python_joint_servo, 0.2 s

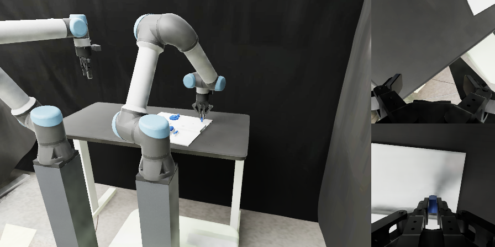R joints -202 -66 108 -132 -90 -17, 571 -336 51, 0 0 -100, -9 -100 0, 11. L joints -204 -118 115 -88 -89 18, 330 253 326, 2 1 -100, -67 -74 -3, 85. Camera -807 -576 585, 90 22 -38, 24 -97 -1
right.servo_j([-3.527, -1.144, 1.892, -2.312, -1.568, -0.295])
right.gripper.move(0.011)
left.servo_j([-3.562, -2.051, 2.006, -1.543, -1.551, 0.310])
left.gripper.move(0.085)

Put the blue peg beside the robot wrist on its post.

right.servo_j([-3.490, -1.176, 1.909, -2.299, -1.567, -0.251])
right.gripper.move(0.000)
